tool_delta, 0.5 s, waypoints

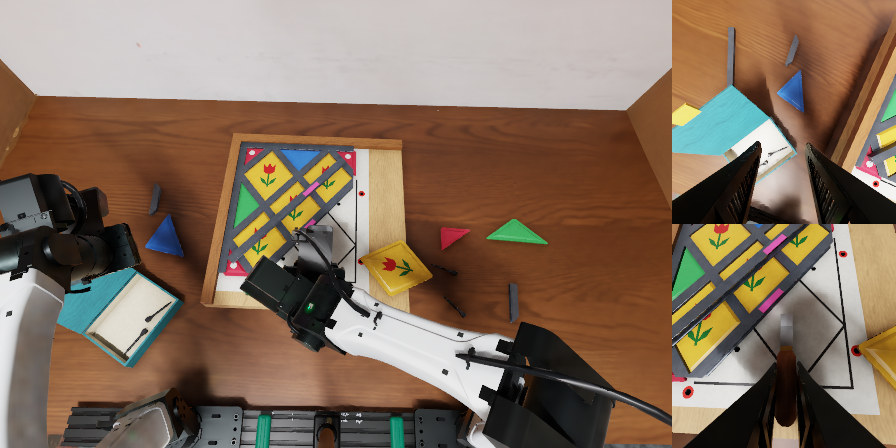R -28 645 218, 0 78 63, 100 2 -3, 18. L -352 577 223, -15 91 39, 93 0 36, 44. Camera 751, 1 90 43, 100 -2 0

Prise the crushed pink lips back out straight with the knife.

R491499508497501499482 L500500499500500500501
